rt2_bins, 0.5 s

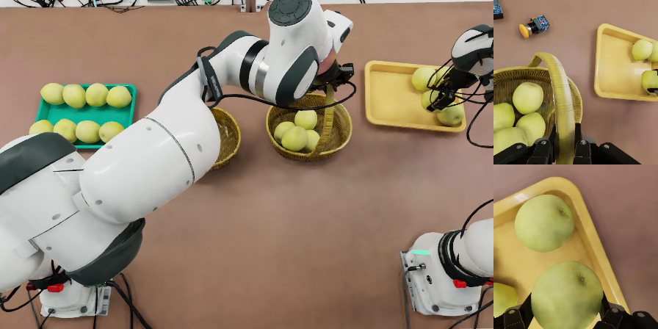R 476 -575 94, -2 12 -99, -86 50 8, 72. L 406 -193 272, 19 -42 -89, -4 -91 42, 21. Camera -53 20 938, 35 1 -94, -1 -100 -1

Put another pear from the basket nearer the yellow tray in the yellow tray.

0 128 127 119 125 129 131 162 128 128 128 128 128 128 255
